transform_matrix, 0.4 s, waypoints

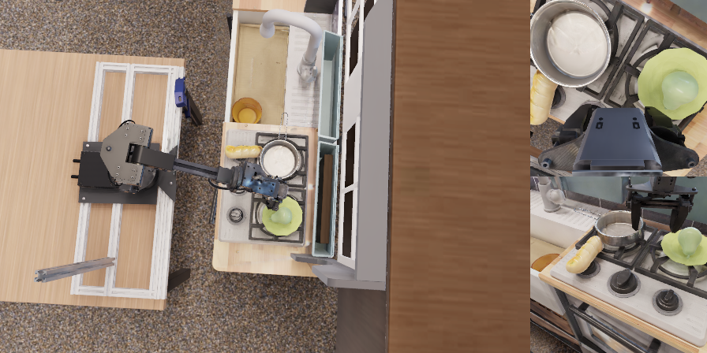R 314 -35 93, -6 6 -100, 46 -88 -8, 55. Camera 315 -122 1033, 0 13 -99, 100 5 0
matrix: 0.885 0.461 -0.062 0.314 0.464 -0.884 0.057 -0.035 -0.029 -0.079 -0.996 0.093; gripper: 0.055

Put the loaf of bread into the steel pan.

matrix: 0.994 0.105 -0.020 0.253 0.106 -0.994 0.010 0.054 -0.019 -0.012 -1.000 0.088; gripper: 0.056
